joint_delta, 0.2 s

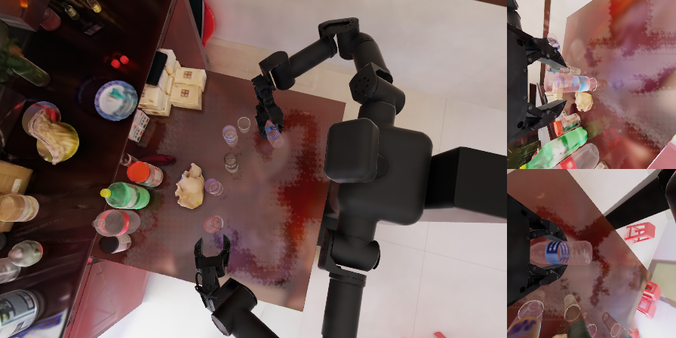R joints -32 -62 50 -114 -1 1 81, 286 -161 144, -30 41 -86, 79 61 1, 55. L joints -3 97 -17 -112 -125 -15 45, 406 315 239, 25 -62 -74, 92 38 0, 79. Camera 275 207 1349, 4 -16 -99, -97 -24 0

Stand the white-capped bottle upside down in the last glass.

R526457464479444546442459 L500500500500500500500501
